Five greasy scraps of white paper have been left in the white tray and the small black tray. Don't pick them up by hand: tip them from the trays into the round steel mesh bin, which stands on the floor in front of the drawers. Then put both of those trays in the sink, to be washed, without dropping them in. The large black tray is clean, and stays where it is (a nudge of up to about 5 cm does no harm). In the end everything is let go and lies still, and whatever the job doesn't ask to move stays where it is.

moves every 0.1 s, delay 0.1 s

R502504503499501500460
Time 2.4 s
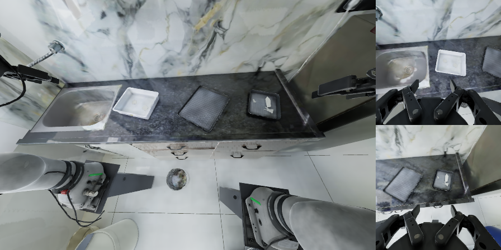C563 R603572307506590543599498490089e574520161 L347571339508589546599497488089e349520188

R505507506498501500460
R511514513495503500460
R517520521493505500460
R525526530490508500461
R532529537487509499470
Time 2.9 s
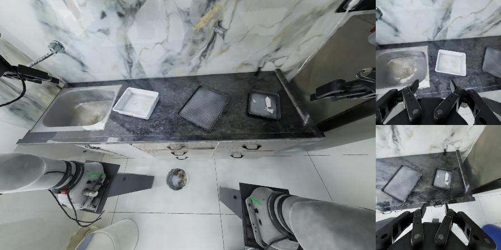C563 R604576309506591540599499488053e575515165 L347571339508589546599497488089e349520188

R537532541485510499480
R540533545484510498489
R541536547484510499500
R541537548484510499500
R542540548485509500500
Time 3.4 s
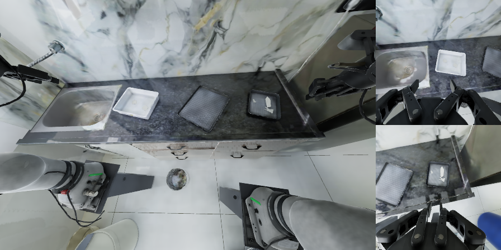C563 R613588320508597524597498478028e578499190 L347571339508589546599497488089e349520188

R542541549486508501500
R543544549487507503500
R544546549489506505500
R544548549491505508500
R544550548493503510500
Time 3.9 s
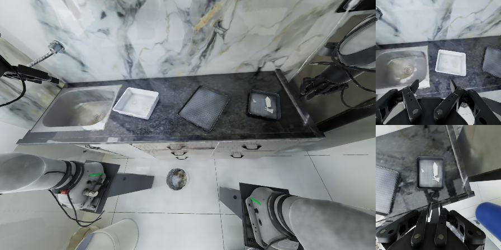C563 R625604333506600508595497470028e584492223 L347571339508589546599497488089e349520188

R546550547496501512500
R548550546498500514500
R550549544501499516500
R551548542502498518500
R548549539504497520500
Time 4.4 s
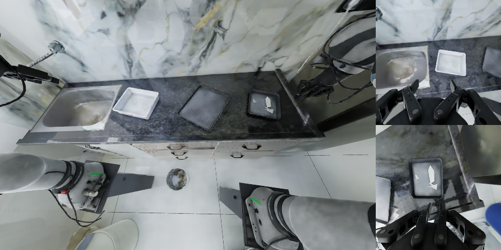C563 R640622347490599504594511467028e594499252 L347571339508589546599497488089e349520188

R544550538506497521500
R533553536507497520500
R523556534507497518500
R511552531506497515500
R502546528505497512500
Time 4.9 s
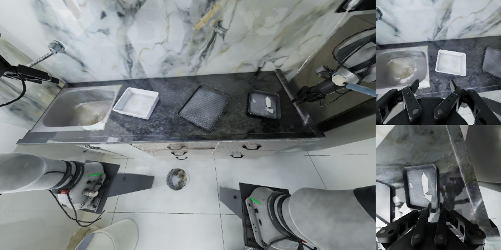C563 R654642355468594510589533469028e608514271 L347571339508589546599497488089e349520188

R498532523505497508500
R496521519504498506500
R498508515504499504500
R500500512503499503500
R501496509503499503500
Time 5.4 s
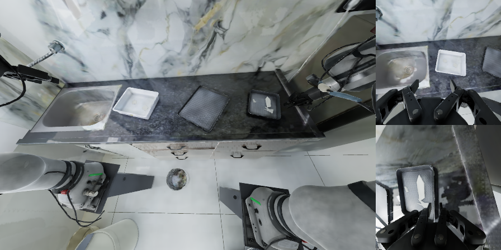C563 R653654360462592511587540471028e614524278 L347571339508589546599497488089e349520188

R501495508503499503500
R500496507503499503500
R500497506502499503500
R500498505
R500499503
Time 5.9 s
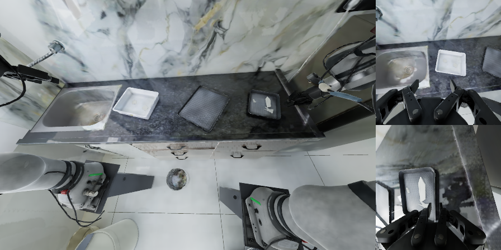C563 R653653361460591512587541472028e615524278 L347571339508589546599497488089e349520188

R500500502
hold
hold
hold
hold
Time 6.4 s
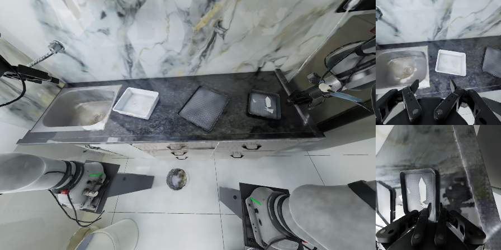C563 R653653362459590513586543473028e615526278 L347571339508589546599497488089e349520188

hold
R497501507
R495502515
R492507521
R490512523
R489520518
R489525514499501499500
R492525509
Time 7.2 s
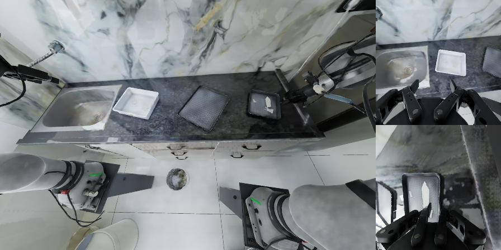C563 R649656368458590513586544475028e616528280 L347571339508589546599497488089e349520188

R495522508499502497500
R498519506500502497500
R497521505499502497500
R497523504499502497500
R496525504499502497500
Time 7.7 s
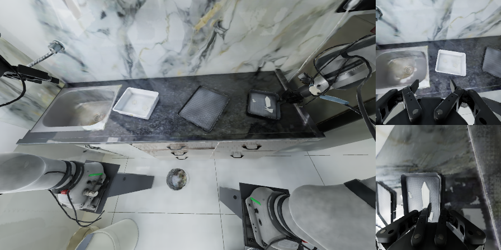C563 R647658369457589513586545475028e616530282 L347571339508589546599497488089e349520188

R496526504499502497500
R495528503499502497500
R496529503499502496500
R496531502499502496500
R496532501499502496500
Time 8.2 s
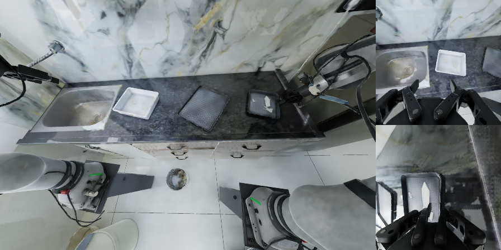C563 R647658370457589513586545475028e616531282 L347571339508589546599497488089e349520188

R497534501498502496500
R497534500498502496486
R497535500498502496486
R496535500498502497475
R496532499498502497484e498513510
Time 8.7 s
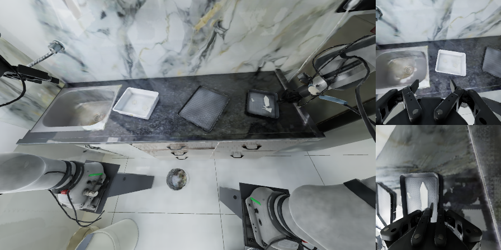C563 R647658370457589514586545475015e616531282 L347571339508589546599497488089e349520188

R496532500498501497486
R496530499498501497494
R496523499498501496500e497507507
R496519499498501496500
R496508498498501496500
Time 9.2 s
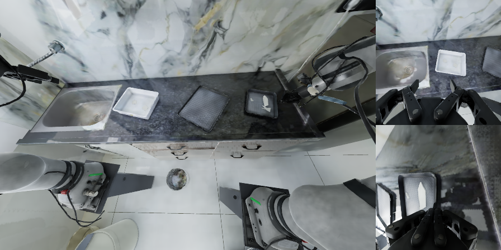C563 R647659370457589514585545474000e616531282 L347571339508589546599497488089e349520188

R497497498498501496500
R497485498498501496500
R498473498498501496500
R499467496498501496500
R499465493497501497500
R498472489496501497500
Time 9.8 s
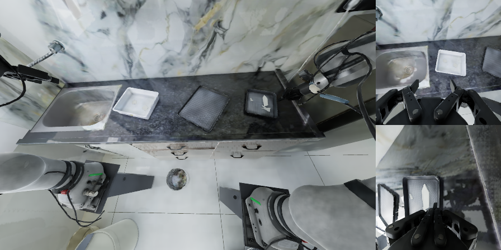C563 R646654373457589516586545475000e615529281 L347571339508589546599497488089e349520188

R499480486496501497500
R499490485495501497500
R499495484495501497500
R499498485495501497500
R500498485495501497500
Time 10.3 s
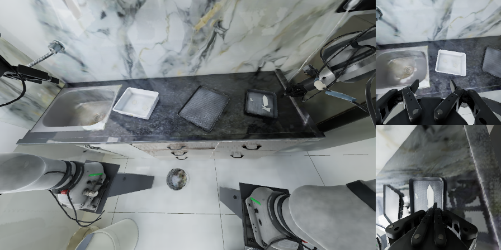C563 R646648374457589516585546475000e614526280 L347571339508589546599497488089e349520188

R500498486495500497500
R500497486495500497500
R500497489496500497500
R499497493498500498500
R499498496
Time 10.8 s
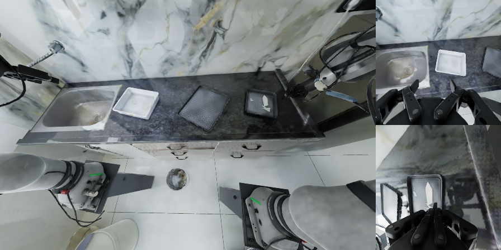C563 R646648371459590513586543474000e613525279 L347571339508589546599497488089e349520188

hold
hold
R502502501
R502502502
R501502503
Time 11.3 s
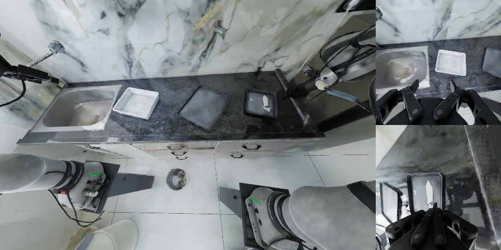C563 R646647369459590512586543473000e612524278 L347571339508589546599497488089e349520188

R501502503
R501502503
R501502503
R501502503
R501502503
R501502503
R500502502
R500502502
R500502502
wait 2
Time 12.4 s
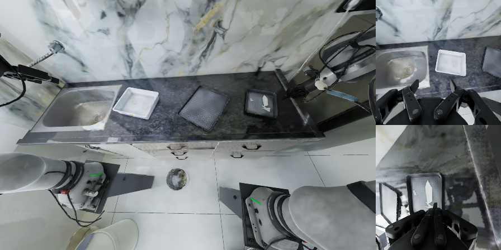C563 R646648370460591512587542473000e612524279 L347571339508589546599497488089e349520188

hold
R500499502
R501499501
R503505496500500500528
R505511490500499500528
R504519487500499500525
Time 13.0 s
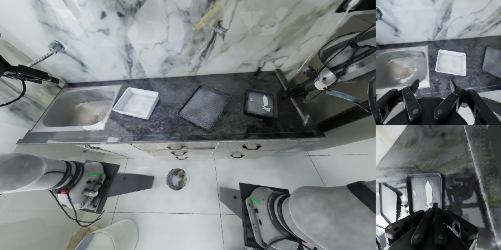C563 R646648370460591512587542473007e612524279 L347571339508589546599497488089e349520188

R503524485500499501517
R498526489500500501508
R493526494
R490521498
R489517500
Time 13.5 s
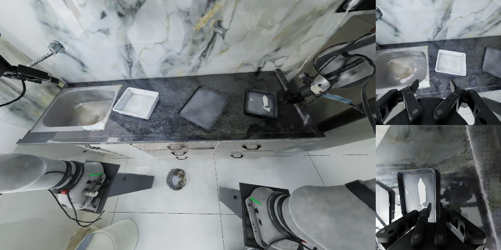C563 R647657367460591511587541474028e614527281 L347571339508589546599497488089e349520188

R491511500
R492508500
R493505500
R494505500
R494504500
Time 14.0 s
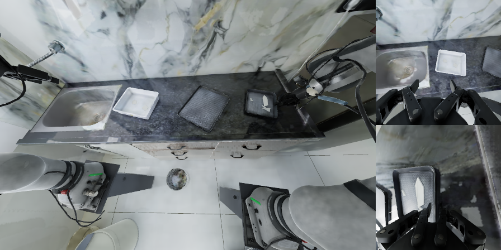C563 R645662367460591510587541474028e614530282 L347571339508589546599497488089e349520188

R494505499
R494505499
R494505499
R494507499
R494508499
R494509499502501501486
R494509499502501501486
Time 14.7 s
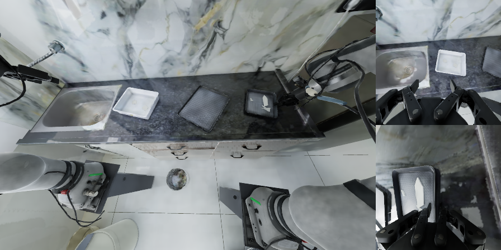C563 R645662367460591511587541474027e614530282 L347571339508589546599497488089e349520188

R494510498501501501474
R494508498501501502484
R494508498501501502485
R495508498501501501493
R496503497
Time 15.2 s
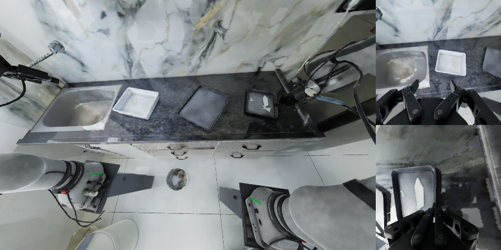C563 R644664368460591511587541475004e614530282 L347571339508589546599497488089e349520188

R496499497
R496488497
R496477497
R496465497
R496454497
R494452494
R492454490
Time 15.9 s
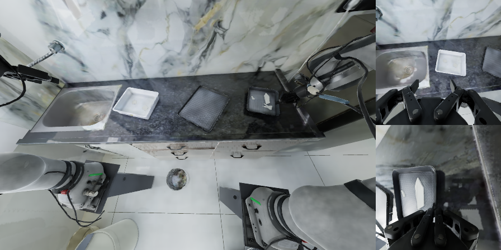C563 R645658370461591514588541476004e614528281 L347571339508589546599497488089e349520188

R492464487497501503496
R492472485497501502496
R492481485496501502496
R492486485496501502496
R493489485496501502496
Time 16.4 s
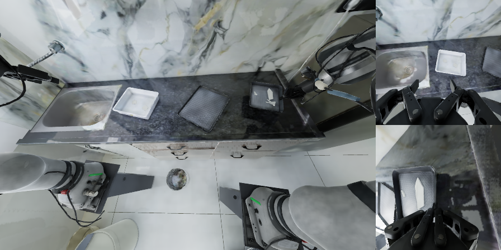C563 R645650371461591515588542476004e612524278 L347571339508589546599497488089e349520188

R493489486496501502496
R494489487497501502496
R494488487497501502496
R495489489497501501496
R496491492
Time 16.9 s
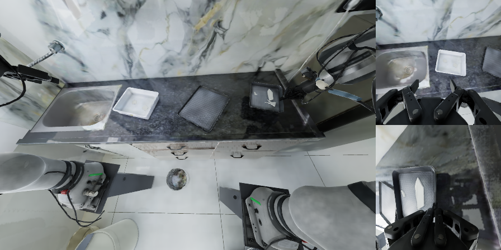C563 R644649369459590513587543475004e612523278 L347571339508589546599497488089e349520188

R497495496
R498499498
R500502500
R501503501
R502503502
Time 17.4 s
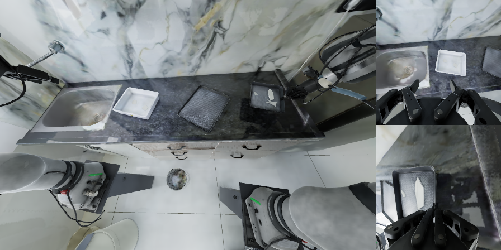C563 R643646367459591512587543474004e610521277 L347571339508589546599497488089e349520188

R502502502
R502502503
R502502503
R502502503
R502502503
R502502503
R502502503
R502502503
R502501503
R501501502
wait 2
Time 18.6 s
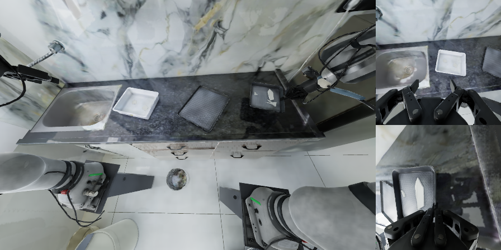C563 R643647367459591512587542474004e611521277 L347571339508589546599497488089e349520188

hold
hold
R494499500 L506503502499501500460
R488499500500501500496 L513505504499502499460
R471499501500503500496 L529511510497504498460
R456498501499505499496 L545516516496506496460
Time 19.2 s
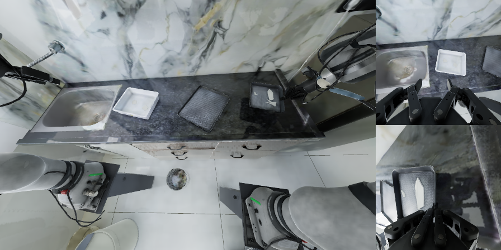C563 R642647367459591512587542474004e610521277 L348572339508589545599497487070e348519190

R435497500498508499496 L562522523495508495463
R421493498498510499496 L571526527493509494474
R413490496499512499496 L575528529492510494483
R411488493499512500496 L576527530491510494493
R412487489500513500496 L576526532491510494500
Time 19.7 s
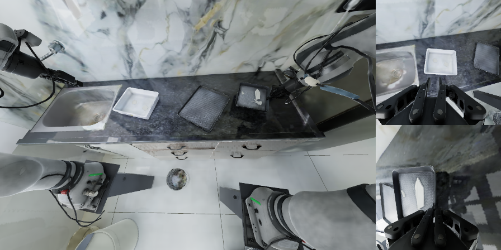C563 R620649371463592511586539466004e601517277 L368580345518591538597491476028e343509201

R415487486500513499496 L576525532491509495500
R417486483500513499496 L576525533492509495500
R418485481501513499496 L576526532492510495500
R418484478502513500496 L576526532492510495500
R420484476502514500496 L576526532492511495500
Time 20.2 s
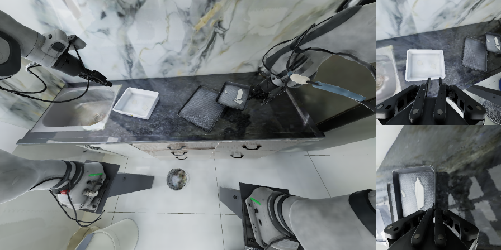C563 R588646370466593515582537456004e588509272 L394590353527592527592483466028e343496227

R422483472502514500496 L576526533492511496500
R424482470502513501496 L577526534493511496500
R425480468503513501496 L578525534493511496500
R427479467503513502496 L579524535494511496500
R434480468503512501496 L579522535494511496500
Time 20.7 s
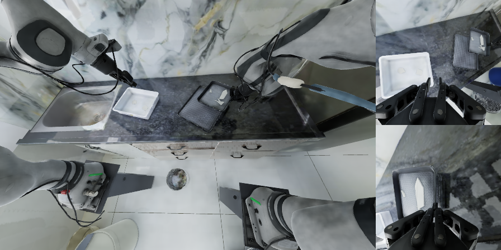C563 R556642365468592521575538446004e577504265 L419600362534593514587475457028e352492253

R440481468503511501496 L579520535494511495500
R452483472503510501496 L578516535493512495500
R462485475503510501496 L576513534493512495500
R476488481502508501496 L574509534493512496500
R486491485502507501496 L573507533493511496500
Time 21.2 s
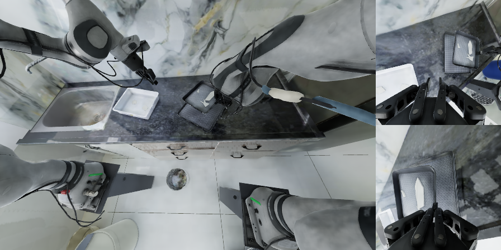C563 R533638357469591527569541440004e570501258 L444607373538592504580469448028e365498276

R496493488501505501496 L571507531493511496500
R502495491501504500496 L569508530493511496500
R505495492501504500496 L566512529494511497500
R505495492501503500496 L565515528495510497500
R505495492501503500496 L561521524496509498500
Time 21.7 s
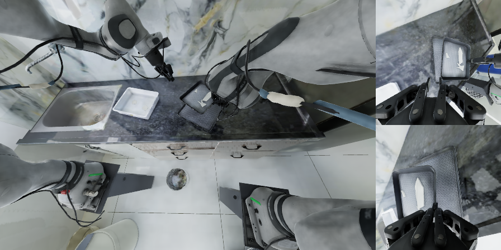C563 R529637356469591528567542439004e569500257 L467611382542590492572462442028e377510293

R505495491501503500496 L557525521496509499500
R504495492 L548526516497507500500
R502496494 L542525514498505500500
R501497496 L531520511498503500500
L523514508
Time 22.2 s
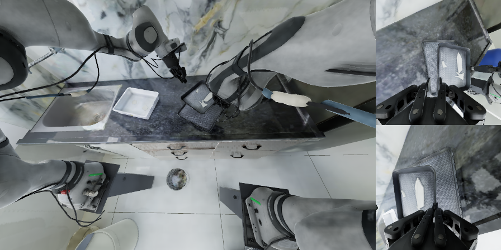C563 R530636354469591529565542437004e570499255 L485621387543589485566458438028e386525305

L514506506
R499502502 L508500504
R499502502 L505496502
R499502502 L503495501
R499502502 L502495500
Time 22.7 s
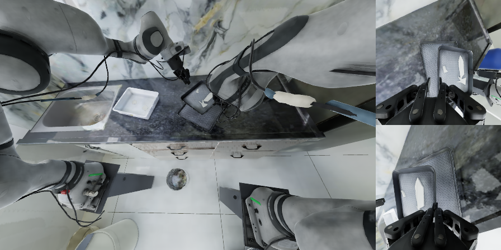C563 R531635353469590530565543437004e570499254 L489624389543589484565457437028e389531308

R499502502 L502497499
R499502502 L502498500
R500502502
R500502502
R500502502
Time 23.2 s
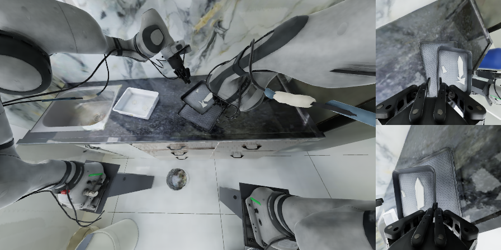C563 R531635353469591530565543437004e570499254 L489623389542589484565457437028e390532308

R500501502
R499501503
R499500503
R499500502
hold
